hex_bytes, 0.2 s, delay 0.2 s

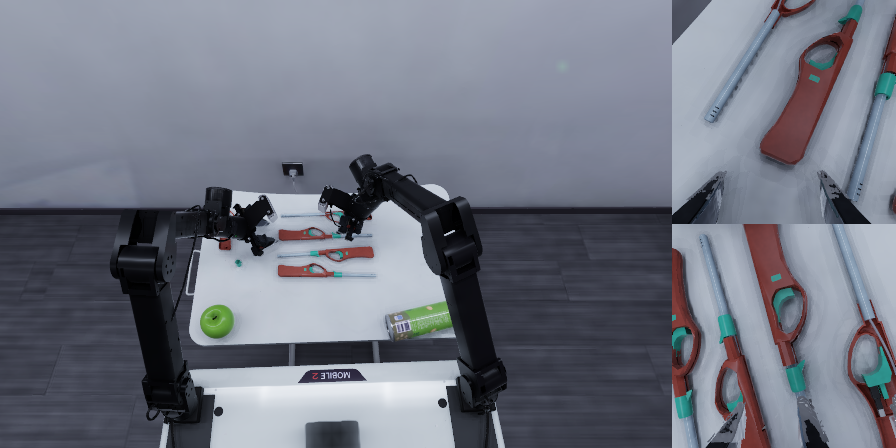R 6 924 518, -49 87 -6, 23 20 95, 31. L -189 956 523, 61 73 30, 47 -3 -88, 55. Camera 996, -1 87 50, 100 1 0

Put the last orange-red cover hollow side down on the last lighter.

81A7CE7BA85B90F959A1E78A76679C9458176B05F2
